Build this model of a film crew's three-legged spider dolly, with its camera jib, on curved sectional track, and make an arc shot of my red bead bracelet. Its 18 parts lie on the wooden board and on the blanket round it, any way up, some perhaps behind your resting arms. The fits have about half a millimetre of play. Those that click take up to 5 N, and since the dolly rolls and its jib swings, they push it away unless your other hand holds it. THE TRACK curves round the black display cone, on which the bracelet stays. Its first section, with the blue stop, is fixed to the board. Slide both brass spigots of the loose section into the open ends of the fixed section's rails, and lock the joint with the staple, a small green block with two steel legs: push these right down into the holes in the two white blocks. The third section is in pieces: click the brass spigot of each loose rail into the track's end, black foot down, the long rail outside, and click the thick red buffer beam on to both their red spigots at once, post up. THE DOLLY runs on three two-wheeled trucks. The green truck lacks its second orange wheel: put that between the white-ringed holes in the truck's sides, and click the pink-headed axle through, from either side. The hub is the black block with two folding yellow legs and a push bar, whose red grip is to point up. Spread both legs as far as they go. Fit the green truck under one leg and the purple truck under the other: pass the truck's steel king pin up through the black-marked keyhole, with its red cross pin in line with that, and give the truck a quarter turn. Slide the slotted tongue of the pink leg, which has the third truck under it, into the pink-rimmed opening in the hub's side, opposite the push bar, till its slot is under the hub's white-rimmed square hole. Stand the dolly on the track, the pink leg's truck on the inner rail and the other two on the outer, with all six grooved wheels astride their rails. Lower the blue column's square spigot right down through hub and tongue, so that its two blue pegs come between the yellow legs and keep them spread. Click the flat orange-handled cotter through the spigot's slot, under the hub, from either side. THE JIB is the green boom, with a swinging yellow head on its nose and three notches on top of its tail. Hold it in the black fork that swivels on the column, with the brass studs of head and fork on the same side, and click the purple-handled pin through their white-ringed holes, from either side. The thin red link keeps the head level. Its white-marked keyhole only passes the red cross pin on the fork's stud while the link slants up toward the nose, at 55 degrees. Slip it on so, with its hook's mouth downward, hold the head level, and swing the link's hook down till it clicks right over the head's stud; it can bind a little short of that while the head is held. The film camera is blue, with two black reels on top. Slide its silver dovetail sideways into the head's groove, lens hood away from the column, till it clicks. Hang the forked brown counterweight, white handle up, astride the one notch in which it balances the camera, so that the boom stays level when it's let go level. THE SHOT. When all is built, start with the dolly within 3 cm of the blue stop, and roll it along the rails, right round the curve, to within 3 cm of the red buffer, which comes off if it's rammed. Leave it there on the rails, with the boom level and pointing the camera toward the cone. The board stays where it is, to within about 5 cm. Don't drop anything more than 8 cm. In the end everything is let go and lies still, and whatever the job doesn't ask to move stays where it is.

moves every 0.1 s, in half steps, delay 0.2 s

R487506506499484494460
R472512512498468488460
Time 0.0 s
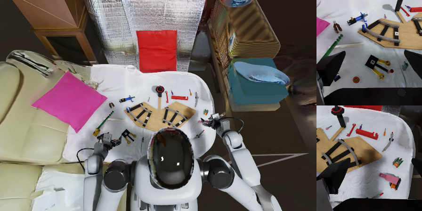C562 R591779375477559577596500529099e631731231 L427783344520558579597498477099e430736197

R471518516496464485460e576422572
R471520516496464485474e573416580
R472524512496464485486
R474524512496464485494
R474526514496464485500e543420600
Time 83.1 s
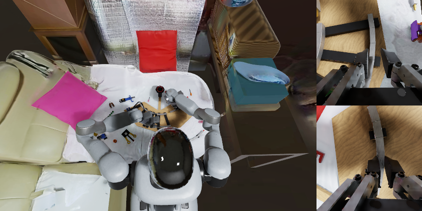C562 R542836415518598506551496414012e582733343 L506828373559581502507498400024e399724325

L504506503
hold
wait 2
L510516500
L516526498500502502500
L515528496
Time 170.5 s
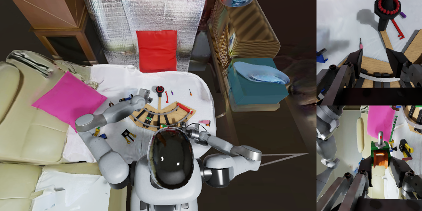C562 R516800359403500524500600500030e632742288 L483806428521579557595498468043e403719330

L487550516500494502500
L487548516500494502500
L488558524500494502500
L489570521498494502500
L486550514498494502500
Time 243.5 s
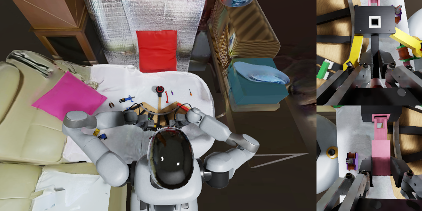C562 R525817362453588500500500600028e629738303 L492818361549587500501500400012e393697326

L510494498
R496498499 L507496497
R496498499 L507496497
R496498499 L507496497
R496498499 L507496497
R496498499 L507496497
R496498499 L507496497
R494498499 L507496497
R492498499 L507496497
R492498499 L507496497
R494498499 L509496497
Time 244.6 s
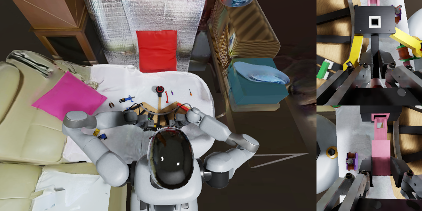C562 R525817362453588500500500600028e628738304 L492818361549587500501500400012e393697326

R494496499 L509496497
R494496499 L509496497
R494498499 L509496497
R494498499 L509496497
R494496499 L509496497
R494496499 L509496497
R494496499498496500490 L509496497
R494496499 L509496497
R492496499 L509496497
R490496498 L509496497
R490496498 L509496497
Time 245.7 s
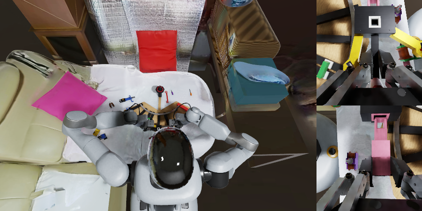C562 R525817362454589499499501600028e628738305 L492818361549587500501500400012e393697326

R490496496 L509496497
R490496496 L509496497
R490496496 L509496497
R492496497 L509496497
R492496497 L509496497
R490496496 L509496497
R490496496 L509496497
R492496497 L509496497
R492494497498498500490 L509496497
R488494498 L509496497
R482496497 L509496497
R480496497 L510496498
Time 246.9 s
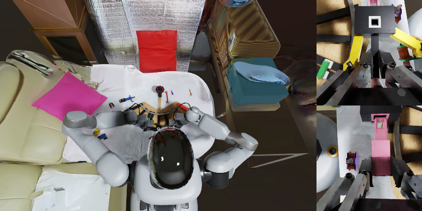C562 R525817362455589498499502600028e627738306 L492818361549587500501500400012e393697326

R478496497 L511494496
R480494497 L513494496
R500500500500500500490 L515492496
R500500500 L517492497
R500498500 L517492497
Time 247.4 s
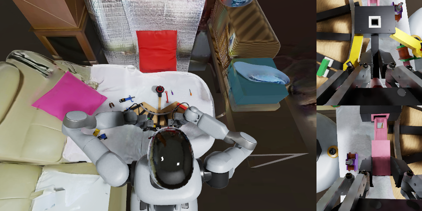C562 R525818362455589498499502600028e626739306 L491818361548588500501500400012e393697326

R500498498 L515492496
R502498498 L515492496
L515492496
L513494496
L511494496
L511494496
R504498499 L511494496
R510498500 L511494496
R514498500 L510496498
R514498500 L506498499
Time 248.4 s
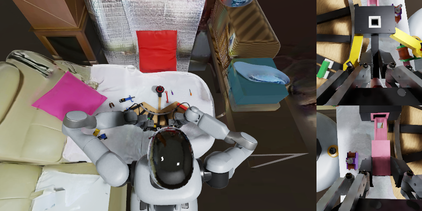C562 R526818362455589497499502600028e627738306 L493817361549587500501500400012e393697326

R510498500
R504498499
L494504501
L496504501
L496502501
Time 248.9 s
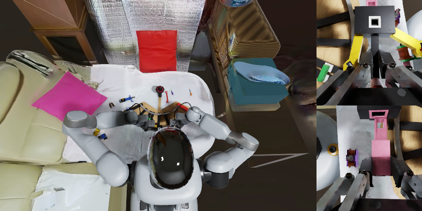C562 R527817362455589498499502600028e629737304 L494817361550587500501500400012e393697326

L496502501
L496504501
L496504501
L496502501
L496502501
L496502501
L496502501
L496502501
L496502501
L496502501
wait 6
R500496498503500507490
R501490496504500513490
R501494496503502509490
hold
R496498501
hold
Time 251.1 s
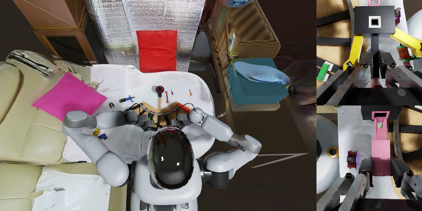C562 R527816361450587499499500600028e630737302 L493817361550587500501500400012e393697326

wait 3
R497500504
R493500503
R491500503
R488500500
R488502500
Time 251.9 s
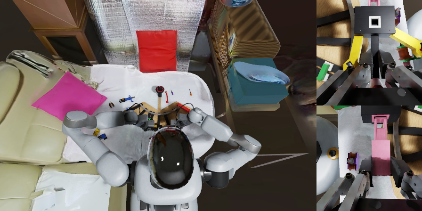C562 R526816361450586500499500600028e630738302 L493817361550587500501500400012e393697326

R484502500
R484500502
R486500502
R486500500
R484500500
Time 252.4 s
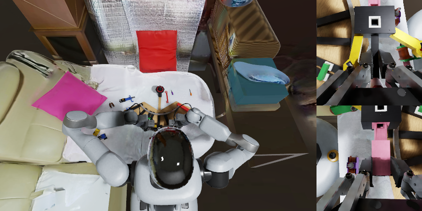C562 R523816361450586499500500600028e628739304 L493817361550587500501500400012e393697326

R484500502e494496515
R484500502e496496516
R486502500
R484500500
R486500500
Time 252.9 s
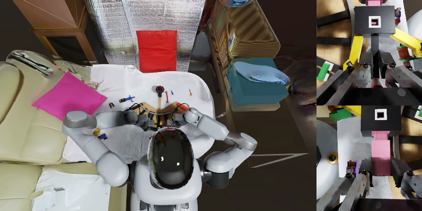C562 R518816361450586500500500600028e626739306 L493817361550587500501500400012e393697326

R492500501
hold
hold
hold
R500500502500500498514
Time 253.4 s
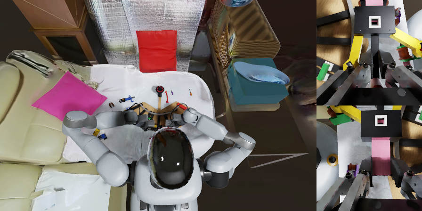C562 R517816361450587500499500600028e625740307 L493817361550587500501500400012e393697326

R500500502500500498514
R500500500500498500512
R503504496
R503504496
R503504496
R503504496
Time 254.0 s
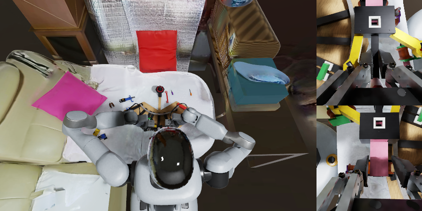C562 R517816362450586500499500600040e626739307 L493817361550587500501499400012e393697326

R513488496
R521474497
R526458500
R526450500
R516468500
R504488501
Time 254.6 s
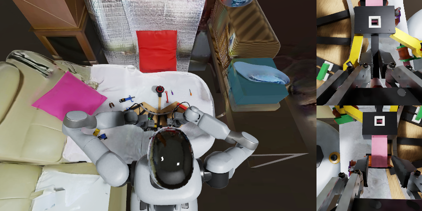C562 R521809361450587499499500600040e628737306 L493817361550587500501499400012e393697326

hold
R501500496
R501500496
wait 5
R511490483506500515505
R523478469510500530505
R536484461509500534500
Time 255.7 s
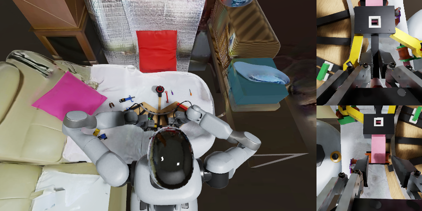C562 R522806360446584500498498600041e632733302 L493817361550587500501499400012e393697326

R530486462509500536500
R532496460509500534500
R534502461509500534500
R533524467508502530500
R533542473506502525500
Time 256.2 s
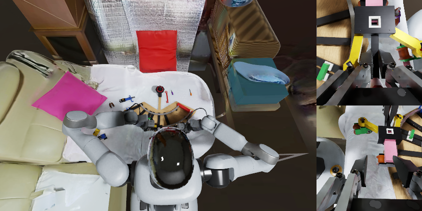C562 R529802350421561506499489599044e642727284 L493817361550587500501499400012e393697326

R525562480503502517500
R520578489500502510500
R511574492499500508500
R511576494499502506500
R511578496501502504500
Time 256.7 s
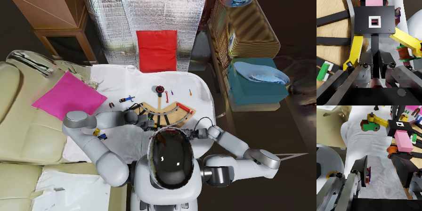C562 R533815345412547508501485599044e642729278 L493817361550587500501499400012e393697326

R511576494501500504500
R510550498e477538490
R509542497500502502500e479534489
R506536503
R506538499502502502500
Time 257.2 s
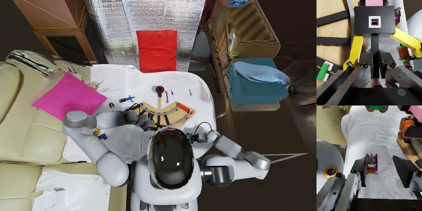C562 R535830344410543508502484599044e636739278 L493817361550587500501499400012e393697326

R506532499
R505528497
R502522498500500502500
R502518500
R502518500
